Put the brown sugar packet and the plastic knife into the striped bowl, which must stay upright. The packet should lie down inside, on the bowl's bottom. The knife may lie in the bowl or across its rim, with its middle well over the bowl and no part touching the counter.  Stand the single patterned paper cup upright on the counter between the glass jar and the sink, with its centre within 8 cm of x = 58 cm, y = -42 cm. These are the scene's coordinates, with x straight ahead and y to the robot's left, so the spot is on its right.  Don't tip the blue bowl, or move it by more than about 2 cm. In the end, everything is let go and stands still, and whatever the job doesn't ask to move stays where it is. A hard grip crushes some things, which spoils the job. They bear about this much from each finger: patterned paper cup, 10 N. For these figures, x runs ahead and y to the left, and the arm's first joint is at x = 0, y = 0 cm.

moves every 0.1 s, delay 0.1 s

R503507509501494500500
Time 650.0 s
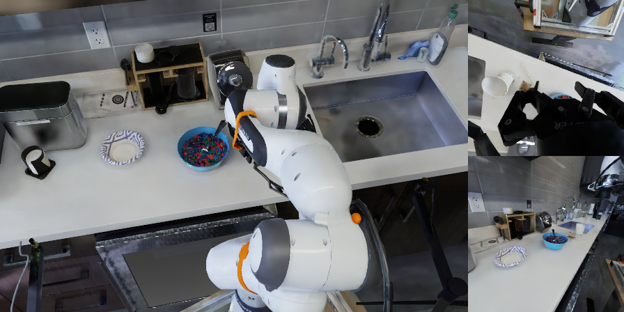C553 R519749439493600495415491449088e532659325

R505513517501487499500
R509520528502481499500
R511525535502477499500
R513527539502475498500
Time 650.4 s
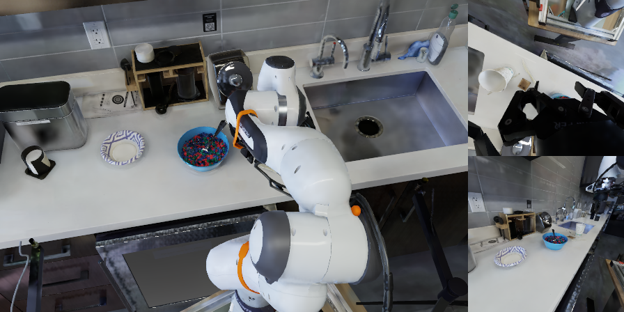C553 R520753443493600496423492437088e532658330

R514526541502474498500
R515525542502474497495
R515524543502474497495
R516524543502474497494
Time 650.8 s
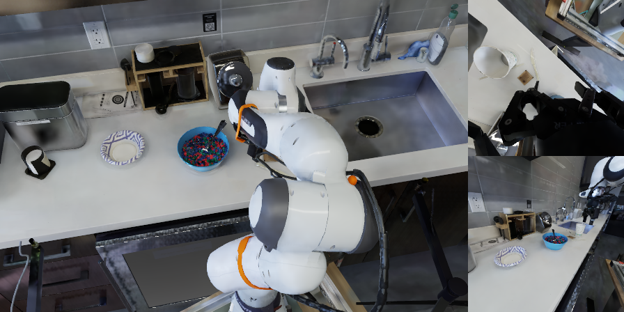C553 R523761453494600497441494420083e532654343

R516524544502474497500
R515525544502474497500
R514524544502474497500
R510517534501481498500
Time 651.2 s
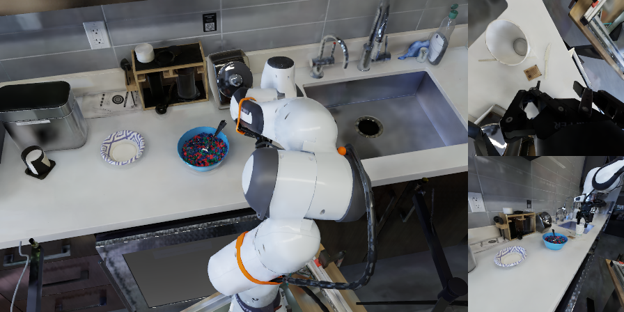C553 R527769463498600498463497407082e529653356

R508516531501483499500
R507514530502484500500
R507513529502485500500
R506509524502489500500
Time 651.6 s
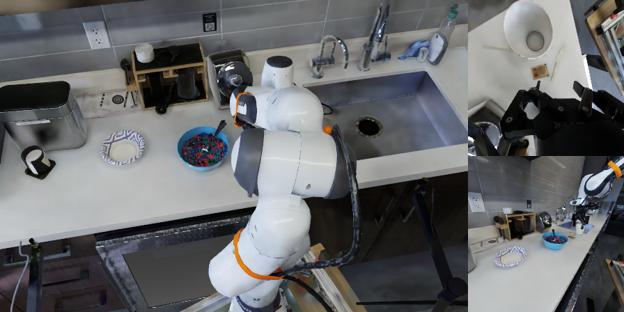C553 R529774470499600498479498402082e525652366

R505508521502490500500
R504506519502491500500
R503505518502492500500
R503505517502493500500
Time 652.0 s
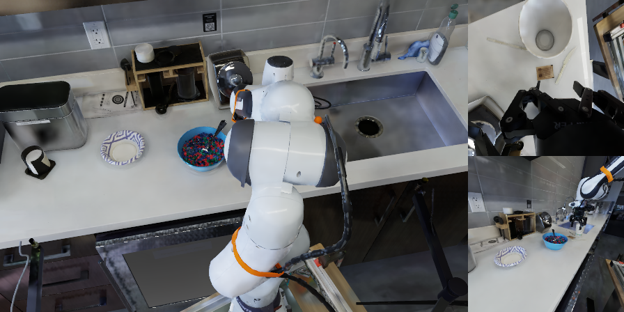C553 R530777474500600498488498401082e522653371

R503505517502493501500
R503505516502493501500
R503505516502493501500
R503503514502495500500
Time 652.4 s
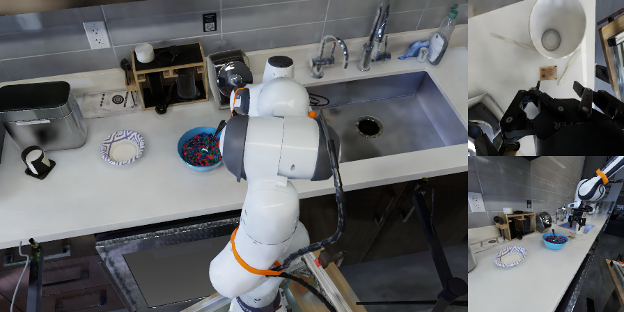C553 R531778476500600499494499400082e520653375

R502501512502497500500
R501499510
R500498508
R499498507
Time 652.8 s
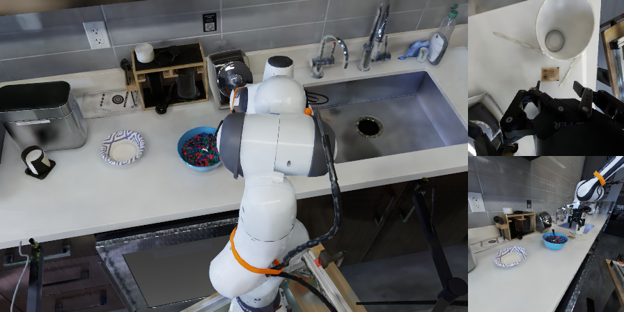C553 R531779478501600499496499400082e519654376

R500499506
R500499504
R500500502
hold
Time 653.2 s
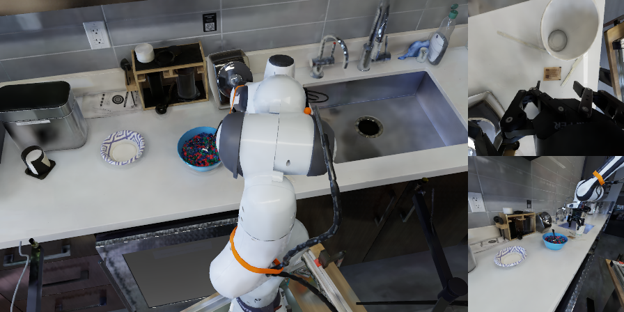C553 R531779479500600500497500400082e518654377

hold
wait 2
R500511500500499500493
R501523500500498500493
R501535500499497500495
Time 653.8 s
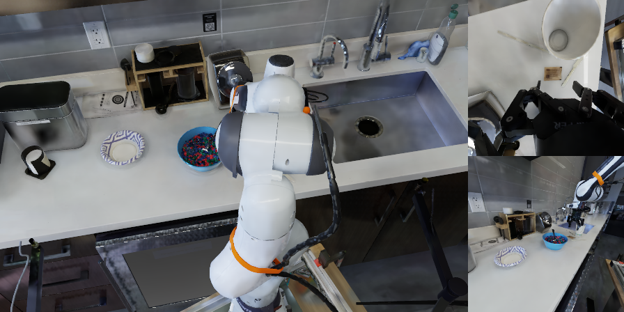C553 R531780480499600501498501400074e517654379

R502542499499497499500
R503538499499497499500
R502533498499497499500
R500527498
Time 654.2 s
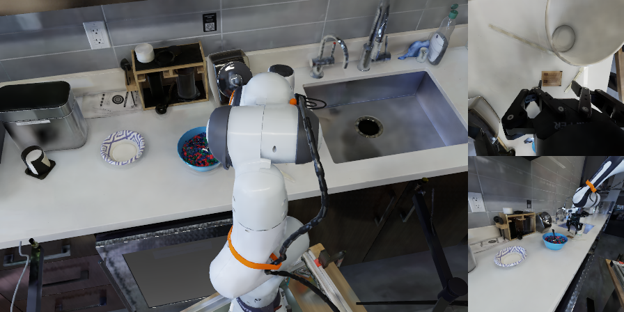C553 R532791480500600500500500400074e512657386

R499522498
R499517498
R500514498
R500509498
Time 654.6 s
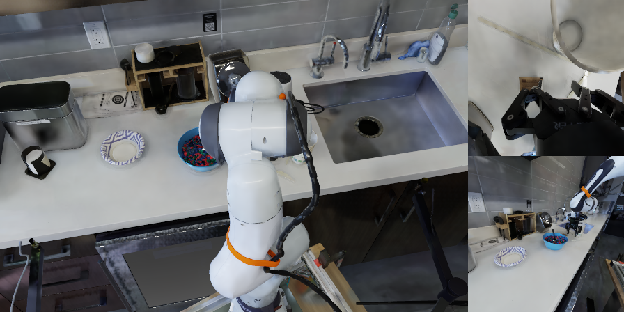C553 R532796480501600500501500400074e509659390

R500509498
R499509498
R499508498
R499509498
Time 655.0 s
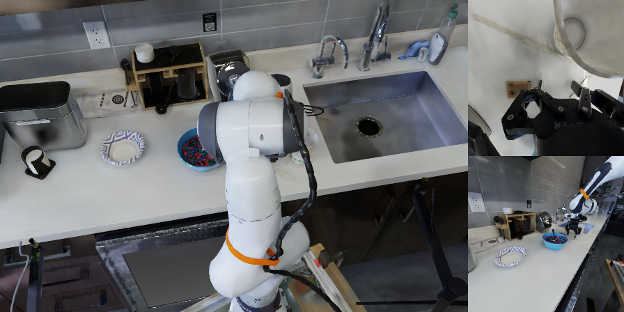C553 R532798480500600500502500400074e508660392

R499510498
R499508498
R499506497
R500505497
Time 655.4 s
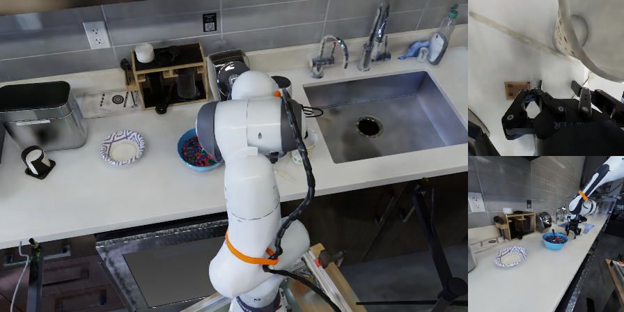C553 R532800480500600500502500400075e507660393

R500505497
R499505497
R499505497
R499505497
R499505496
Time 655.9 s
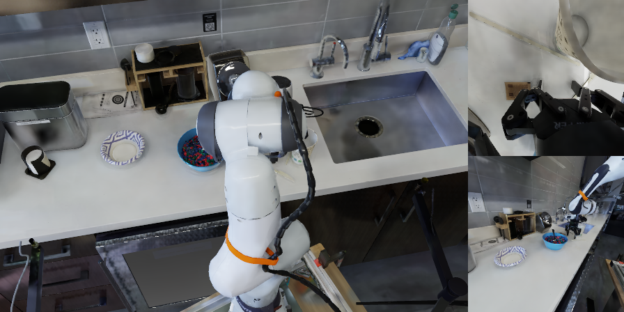C553 R532800481500600500501500400075e508660393

R499505496
R499505496
R499505496
R499505496
R499505496
R499505496
R499492496
R499479497
R496475511
R492473524
R492477523
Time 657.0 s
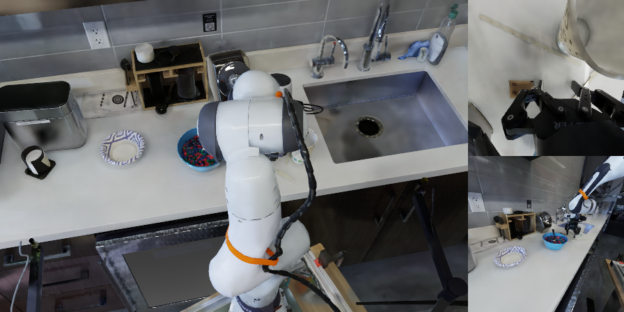C553 R532796484500600502503502400075e508660393

R490485527
R491494527497501500500
R492500527496502500500
R493503525496502500500
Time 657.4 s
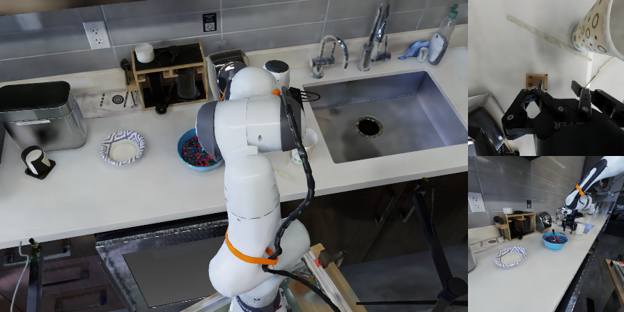C553 R529792493500600503504503400075e506661395

R495503522496502500500
R496502518496502500500
R496501514497502501500
R497499511497502501500
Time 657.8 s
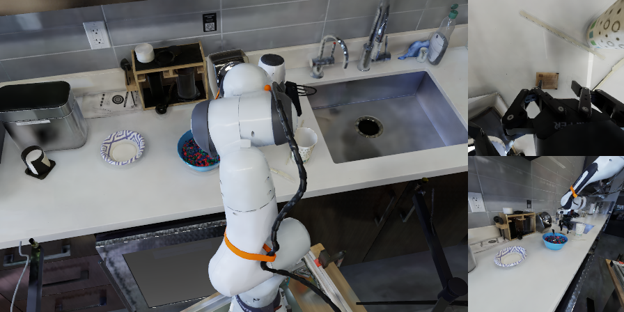C553 R528793500501600503504503400075e504665400

R497499508497502501500
R496498507497502501500
R496498507497502502500
R496498506497502502500
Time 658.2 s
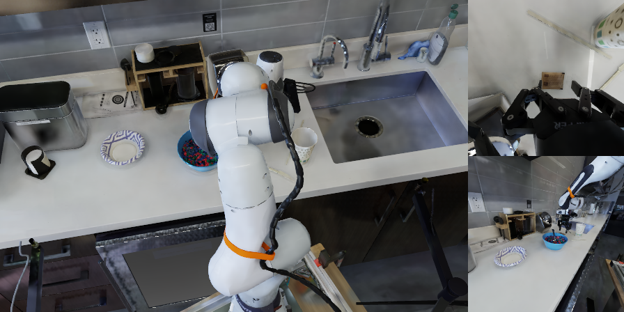C553 R527793503501600503504503400075e503666403

R497499503497502502500
R498499501497502501500
R498499498497502501500
R497498497497502501500
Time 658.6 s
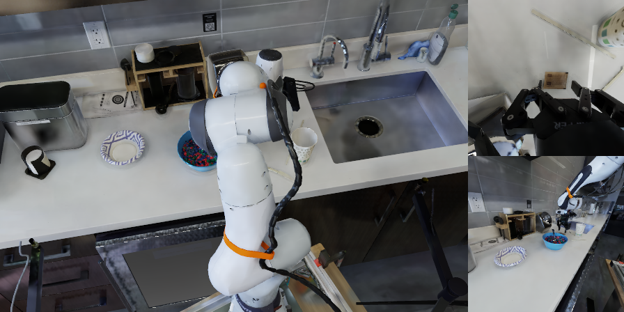C553 R527793504501600503504503400075e502667404

R497498497497502502500
R497497497497502502500
R498497498497502501500
R499498498
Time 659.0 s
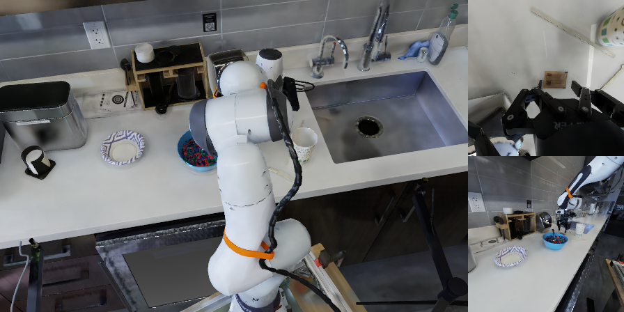C553 R527793504500600501503501400075e503667404

hold
hold
hold
hold
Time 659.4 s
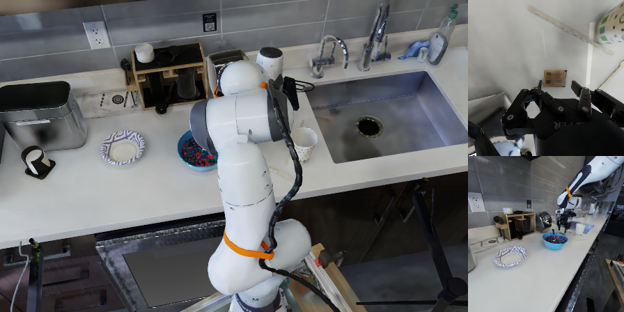C553 R526793504499600500501500400075e503667404

hold
hold
R501507500
R500513501
R500516502
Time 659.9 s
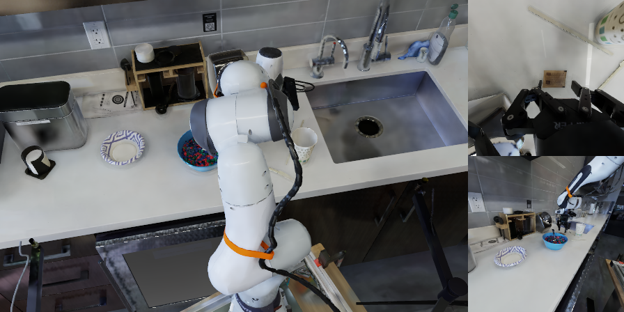C553 R526794503500600499502499400075e503668405

R500516503
R500514505
R500510506
R500509507504500501500
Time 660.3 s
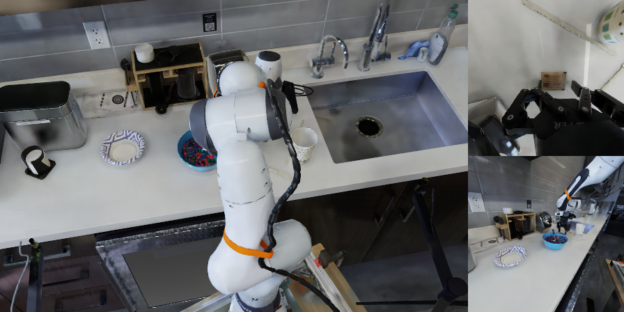C553 R526798502501600497502497400075e502669406

R500509508504500501500
R500508507504500501500
R500509507504500501500
R499510507504500501500
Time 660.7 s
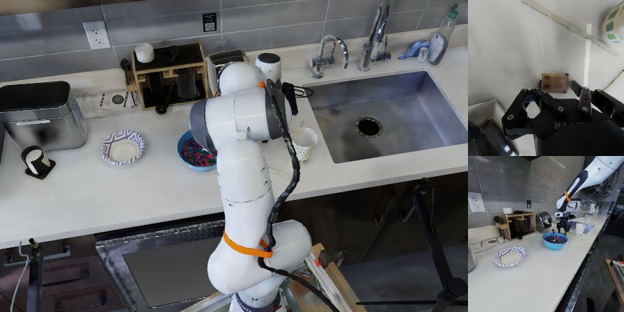C553 R526799503501600497502497400075e502670407

R499509506503500501500
R499509505503499501500
R500508505503499501500
R500508505503499501500
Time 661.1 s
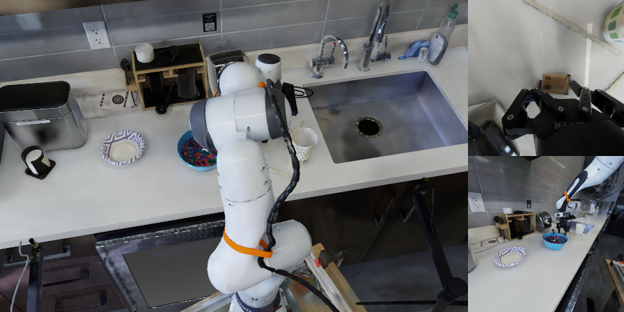C553 R526799503501600497501497400075e502670408

R500508505503499501500
R500508505503499501500
R500508503
R500508502
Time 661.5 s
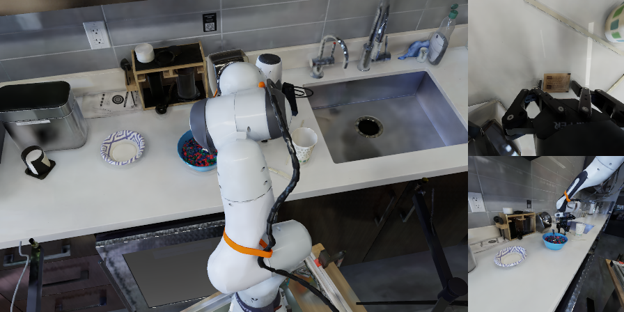C553 R526799504500600499501499400075e502670408

R500508502
R500507501
R500507500
R500507500
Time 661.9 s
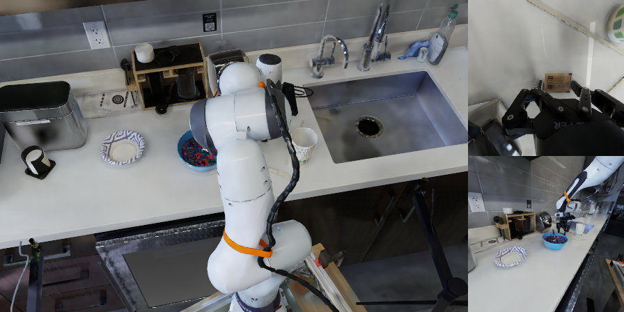C553 R526800504500600499501499400075e502670408

R500507500
R500507499
R501507498
R501507498
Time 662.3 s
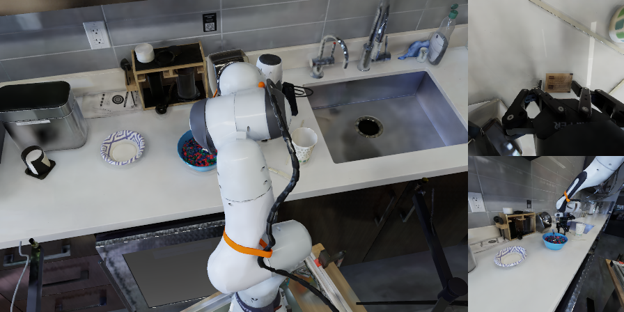C553 R526800505499600500502500400075e502670408

R501507498
R501506498500500499489
R501505498500500499489
R501506498500500499491
R500506496
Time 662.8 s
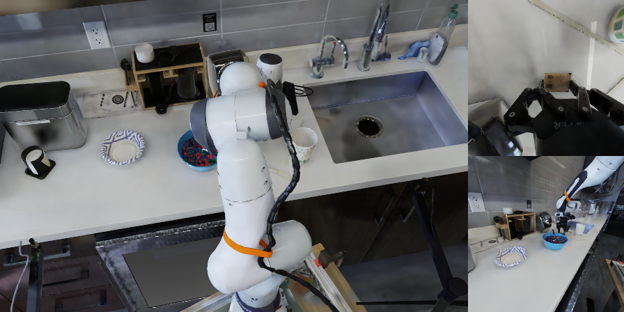C553 R526799505499600500502500400064e502670408

R500505496
R500505496
R500496496
R500487496
R501475497
R501463497
R500452498
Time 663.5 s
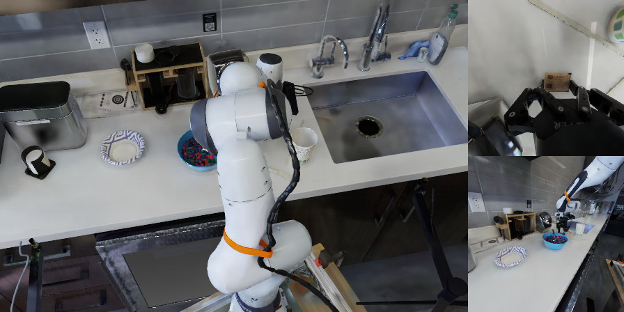C553 R526798505500600501503501400064e503669407

R499445496
R498453494
R499465492
R499477491
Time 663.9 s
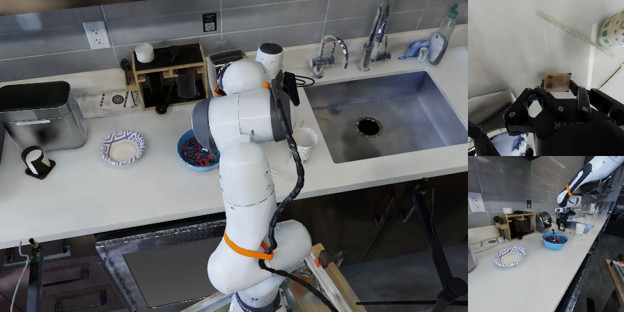C553 R526788507499600502503502400064e504667404

R500484490497502499500
R500486490497502499500
R500486491498502499500
R500486493
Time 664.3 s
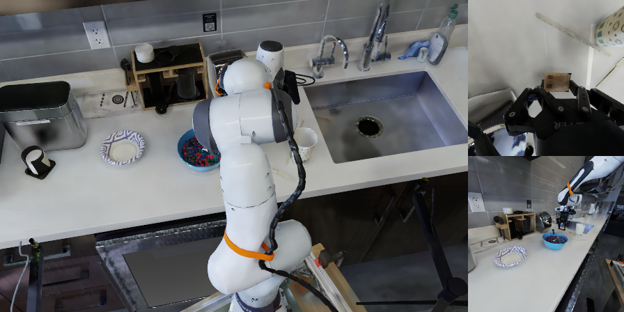C553 R526787506500600501503501400064e505666402

R499488495
R499493496
R500498497
R500502497
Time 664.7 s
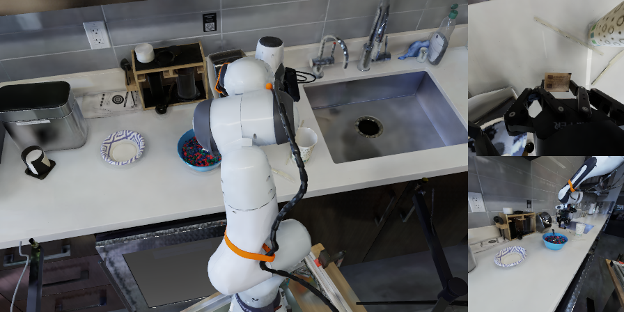C553 R526783505500600500502500400064e505665400

R500503498
R500503500
hold
R500500502
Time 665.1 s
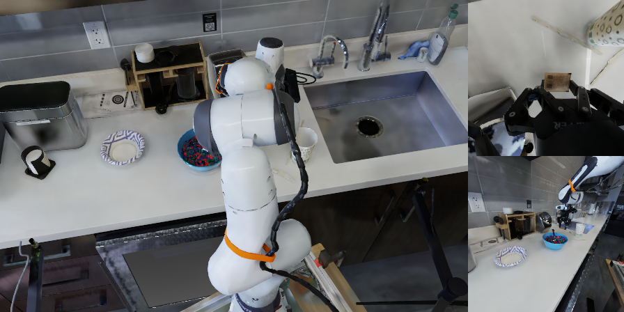C553 R526784504500600500502500400064e505664400

R500500502
R500500502
R501500502
R501500502
R501500502
R492498495
R484495486
R473492476
R466489469
R467488468
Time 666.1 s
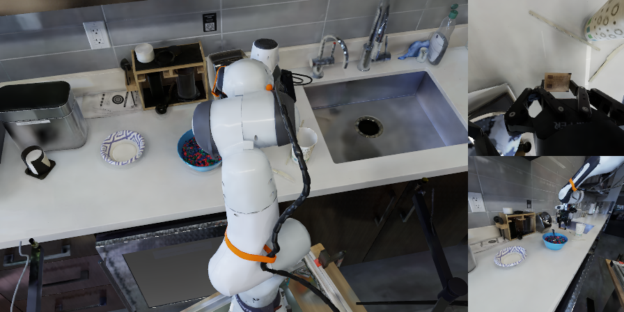C553 R520783500501600500502500400064e505662396

R467487466
R468487465
R470488466
R467488466
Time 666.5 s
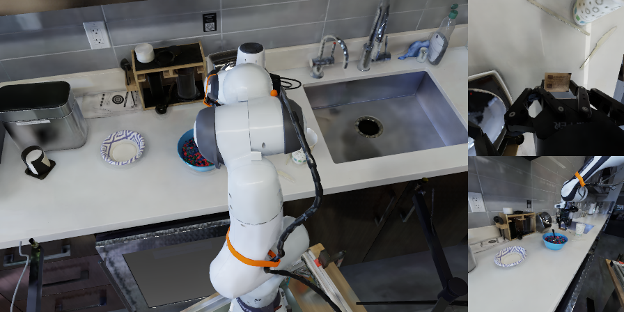C553 R510780491501600500502500400064e508658387

R464488467
R465489469
R463490471
R461491473
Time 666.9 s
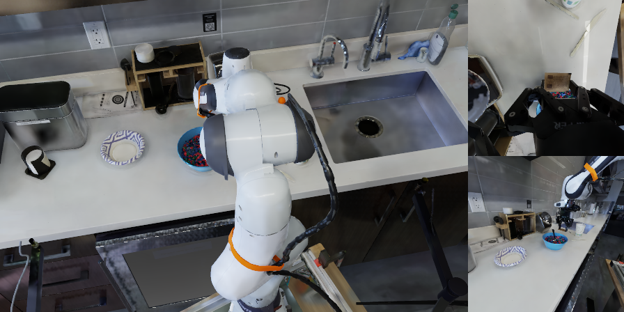C553 R500777482501600500502500400064e511654379

R463492476
R461493478
R460494480
R461495482
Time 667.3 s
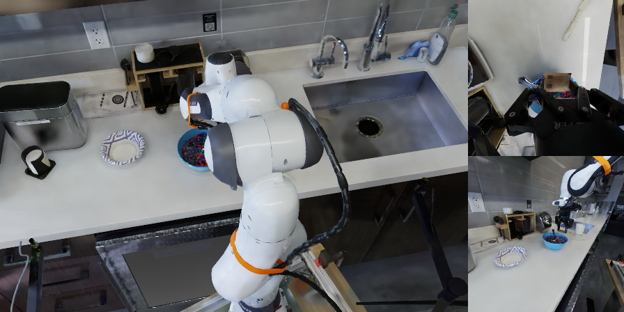C553 R487775476500600500502500400064e513653375

R460496484
R459497486
R461497488
R459498490
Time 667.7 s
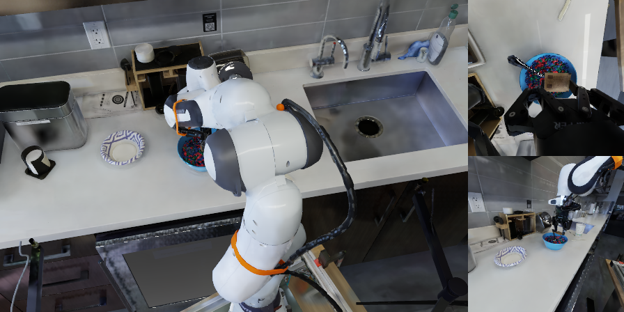C553 R474774471500600501503501400064e512653373

R457499491
R459499494
R456500498
R454502502
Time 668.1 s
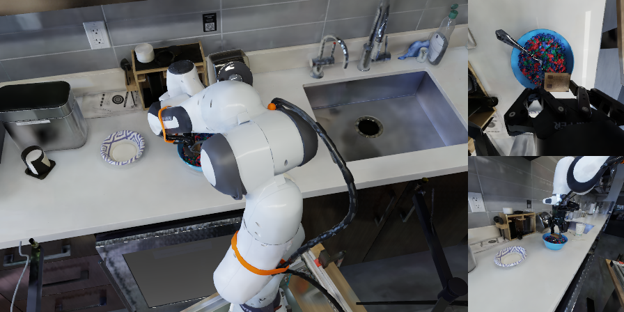C553 R462773466500600501503501400064e510653373

R455505504
R452508507
R450510509
R451510510497502500500
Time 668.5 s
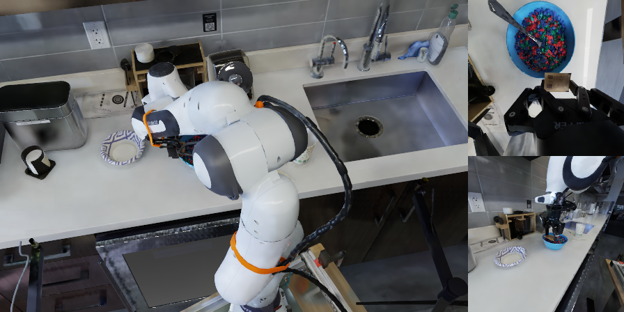C553 R449773466500600502503502400064e505654375

R450512513497502500500
R449513515497502500500
R452513515497501499500
R451515517497501499500
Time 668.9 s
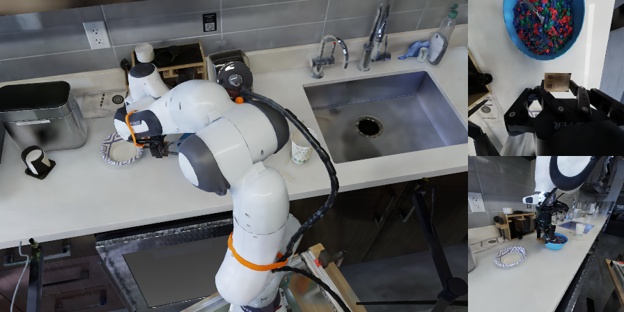C553 R436775468499600503503503400064e497656379

R450516518496502499500
R453516518496502499500
R452517519496502499500
R451517519496502499500
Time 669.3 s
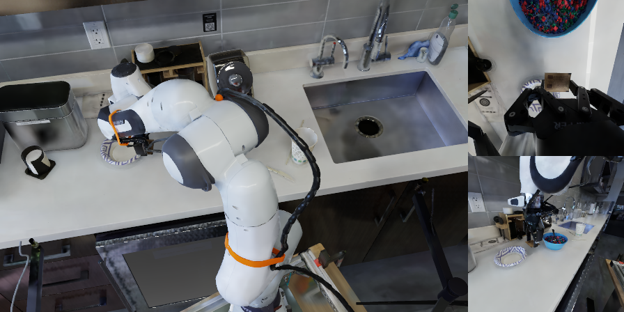C553 R423778472499600504503504400064e489661384

R453517518496502499500
R455522516495501499500
R459526515495501499500
R468525512495502499500
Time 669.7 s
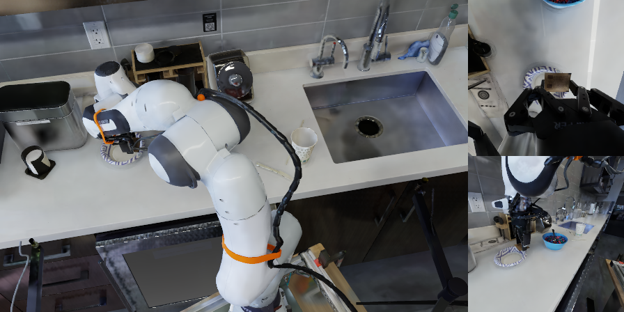C553 R411781476499600504504504400064e481666389

R476527509496502499500
R482527506496502499500
R486525504496501499500
R488521502496501500500
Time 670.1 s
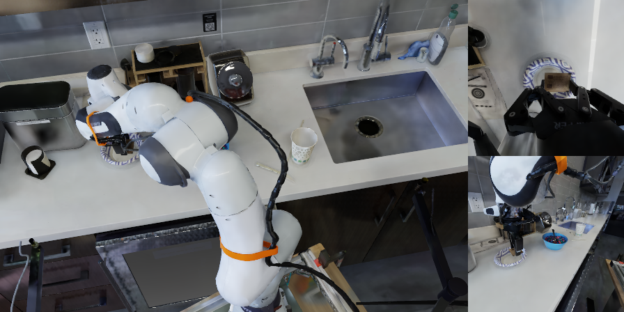C553 R406787478500600503503503400064e476671393

R490519502496502500500
R492518502496502501500
R493518502497502501500
R493518502497501501500
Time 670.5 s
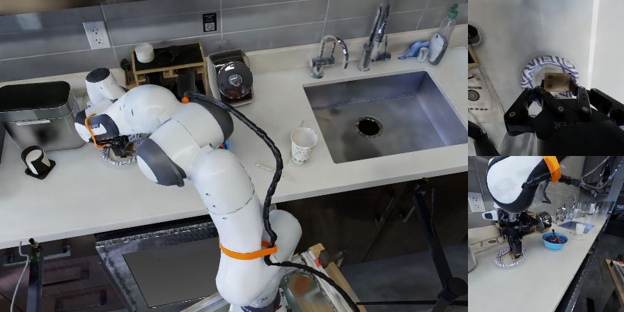C553 R406790478501600502503502400064e474673394

R493518502497501501500
R492519502497501501500
R492516503498501502500
R492514503498501502500
